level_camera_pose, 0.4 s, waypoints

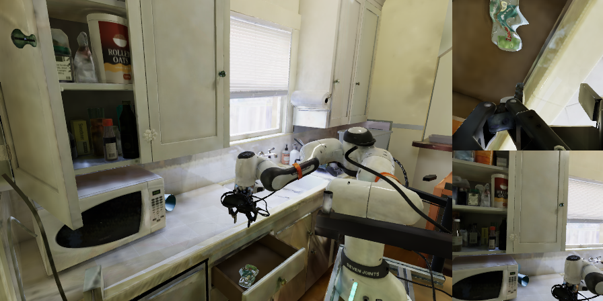R 73 583 976, -3 99 13, -92 -8 39, 63. Camera 632, 0 24 97, 100 0 0
R518646494497599513408492539063

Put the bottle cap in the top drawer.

R510639531504599514405500532055
